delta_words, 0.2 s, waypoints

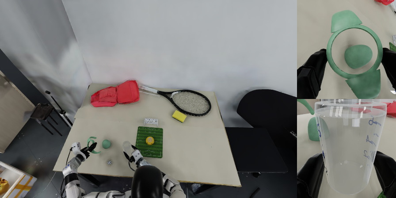R -115 996 362, -71 7 70, 70 1 72, 59. L -356 952 369, 25 48 84, 80 -59 10, 62. Camera 1042, 2 78 63, 100 -2 0

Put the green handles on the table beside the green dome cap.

R left 4 down 1 away 1 close 41 L right 1 down 7 tipaway 0 close 41
